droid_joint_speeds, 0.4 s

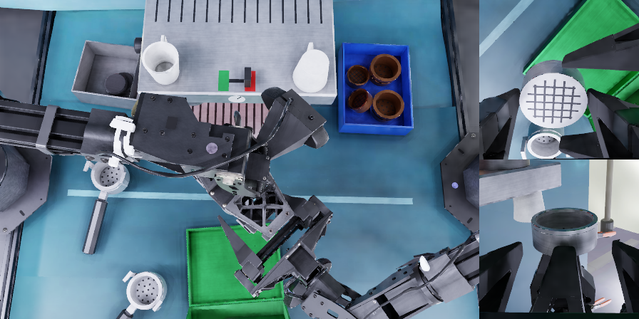R joints 34 19 19 -89 75 -52, -75 2 204, 70 70 -14, -71 71 2, 60. L joints -8 20 -21 0 91 -54, -60 11 206, 0 0 -100, -70 -72 0, 44. Camera -173 -2 801, 27 1 -96, 2 -100 -1

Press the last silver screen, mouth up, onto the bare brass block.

[-0.02, 0.00, 0.01, -0.02, -0.02, 0.01, 0.11, 0.00, 0.00, 0.00, 0.00, 0.00, 0.00, 1.00]
